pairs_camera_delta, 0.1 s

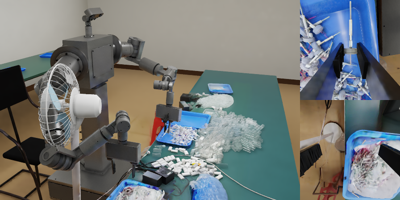R -129 356 1408, -1 94 34, 95 11 -29, 96. L 112 203 1899, -7 97 22, -86 -17 47, 19. Camera 900, 0 -94 -34

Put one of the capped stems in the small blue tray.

R: grip=-1 | L: position x=+0 y=+11 z=+4 rotation rx=+0.0 ry=-0.1 rz=+0.0 grip=-13
